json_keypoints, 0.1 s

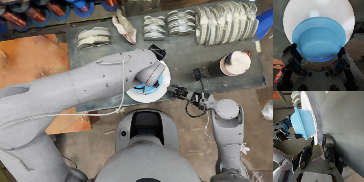R 321 -110 146, 36 82 -45, -18 -41 -89, 27. L 372 8 188, -1 0 -100, -57 -82 0, 121. Camera 303 1 836, 1 8 -100, 0 -100 -8
{"right": {"points": [277.1, -208.1, 200.0, 324.9, -100.2, 167.6, 316.4, -119.6, 125.2]}, "left": {"points": [372.4, 8.4, 308.4, 331.5, -49.3, 188.7, 412.0, 66.0, 188.1]}}

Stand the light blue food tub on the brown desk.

{"right": {"points": [277.2, -208.0, 196.1, 324.9, -100.4, 163.0, 316.6, -119.4, 121.6]}, "left": {"points": [372.4, 8.4, 308.4, 331.5, -49.3, 188.6, 412.0, 66.0, 188.2]}}
